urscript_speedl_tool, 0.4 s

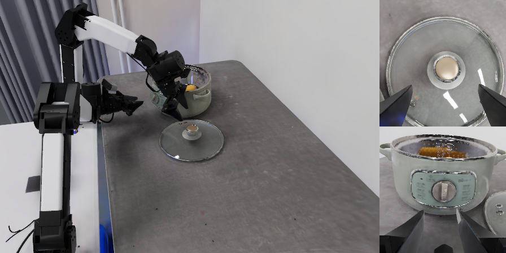R -198 592 928, 76 22 62, 63 0 -77, 35. L -25 572 825, 46 88 -12, -22 -1 -97, 74. Camera 692, 0 61 79, 100 0 0

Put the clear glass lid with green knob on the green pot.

speedl(in_tool([0.000, 0.000, 0.000, 0.00, 0.00, 0.00]), a=5) # right
rq_move(153) # right
speedl(in_tool([-0.009, 0.014, 0.023, -0.01, 0.00, 0.02]), a=5) # left
rq_move(38) # left
